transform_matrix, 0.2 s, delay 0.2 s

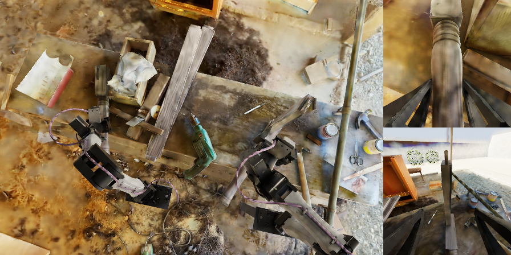R 311 -159 347, 89 -41 -20, -41 -91 0, 89. L 295 622 48, 62 18 -76, 31 -95 2, 51. Camera 97 123 1138, 22 5 -97, 21 -98 0
right matrix: 0.185 -0.415 0.891 0.311 -0.083 -0.910 -0.407 -0.159 0.979 0.001 -0.203 0.347; gripper: 0.089
left matrix: 0.718 0.306 0.625 0.295 0.247 -0.952 0.183 0.622 0.650 0.023 -0.759 0.048; gripper: 0.051

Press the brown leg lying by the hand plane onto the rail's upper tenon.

right matrix: 0.186 -0.415 0.891 0.311 -0.083 -0.910 -0.407 -0.159 0.979 0.001 -0.204 0.346; gripper: 0.090
left matrix: 0.667 0.290 0.686 0.305 0.192 -0.957 0.217 0.632 0.720 -0.013 -0.694 0.104; gripper: 0.010
